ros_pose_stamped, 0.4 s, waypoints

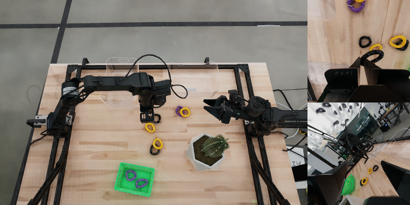R 58 -202 206, 25 97 0, 67 -17 -72, 80. L 88 45 97, 0 -4 -100, -100 -6 0, 7. Camera -298 -3 1024, 41 2 -91, 0 -100 -2
right_pose: {position: {x: 0.0583, y: -0.2025, z: 0.2057}, orientation: {x: -0.684, y: -0.179, z: -0.345, w: 0.618}}
right_gripper: {position: 0.0804}
left_pose: {position: {x: 0.0884, y: 0.0451, z: 0.0971}, orientation: {x: 0.726, y: -0.687, z: 0.016, w: 0.015}}
left_gripper: {position: 0.0069}

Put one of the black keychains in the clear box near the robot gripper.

right_pose: {position: {x: 0.0584, y: -0.2025, z: 0.2055}, orientation: {x: -0.684, y: -0.179, z: -0.345, w: 0.617}}
left_pose: {position: {x: 0.1602, y: 0.1161, z: 0.1851}, orientation: {x: 0.824, y: -0.556, z: 0.075, w: 0.082}}
left_gripper: {position: 0.0000}
